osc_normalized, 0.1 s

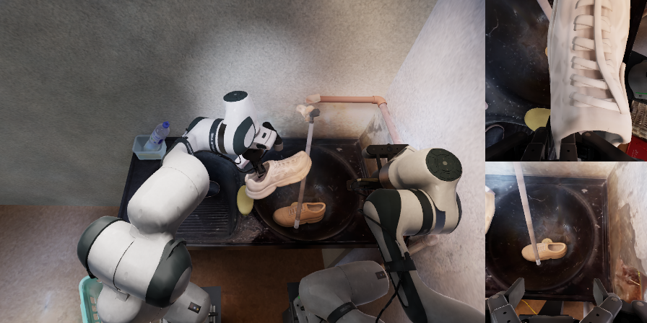R 271 -362 307, 36 0 -93, -2 -100 -1, 89. L 395 -42 209, -15 -22 -96, -93 -30 21, 13. Camera -132 36 1102, 55 -2 -84, -5 -100 -1

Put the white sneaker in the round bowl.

[-0.012, -0.027, 0.000, -0.001, -0.011, 0.003, -1.00, 0.015, -0.077, -0.012, 0.038, -0.042, -0.024, 1.00]
